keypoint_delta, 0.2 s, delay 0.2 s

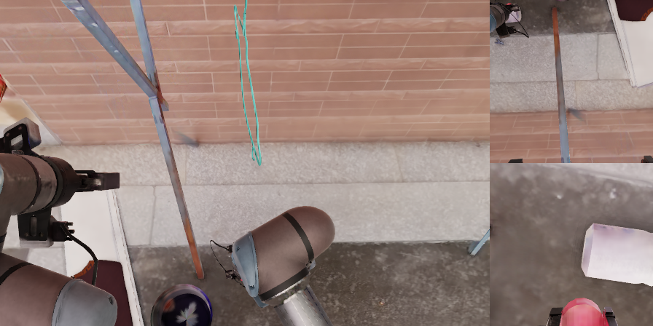R -3 1420 296, 0 100 0, 98 0 19, 32. L -286 593 296, 2 88 48, -100 1 2, 88. Camera 1631, 0 87 49, 100 0 0

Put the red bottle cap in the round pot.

R342507431534499504469499497 L500500500495500500504500500
